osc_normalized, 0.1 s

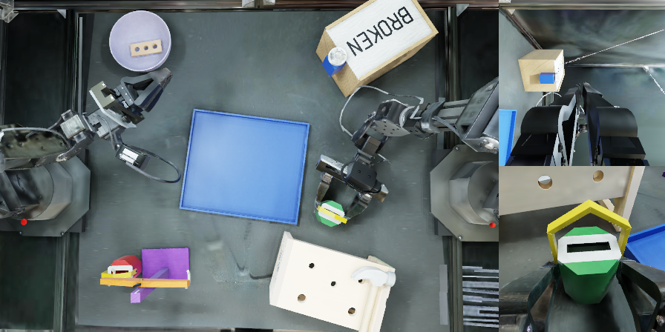R -47 -153 31, -85 43 -31, 45 89 0, 50. L 196 157 220, 52 -85 0, 1 0 100, 0. Camera 0 -8 853, 7 3 -100, 1 -100 -3

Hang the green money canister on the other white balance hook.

[0.001, 0.004, 0.000, 0.002, -0.002, -0.004, -0.35, 0.000, 0.000, 0.000, 0.000, 0.000, 0.000, 1.00]
